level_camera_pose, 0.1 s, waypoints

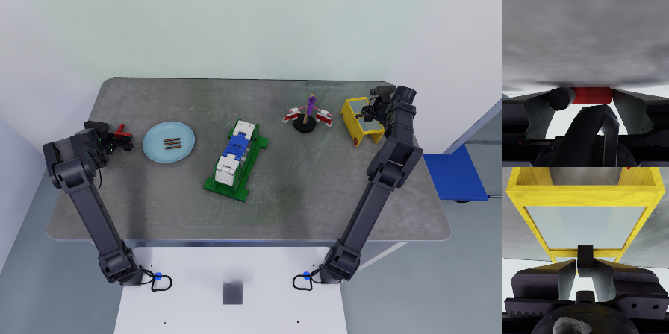R 475 827 762, -14 70 70, -98 0 -19, 16. L -500 916 700, 15 48 86, -98 0 17, 64. Camera 928, 2 85 52, 100 -2 0
R619707440486570570402500481016 L375729425515548586402500517064

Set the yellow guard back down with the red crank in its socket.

R619707441486571570402500480006 L375729425516548586402500518054
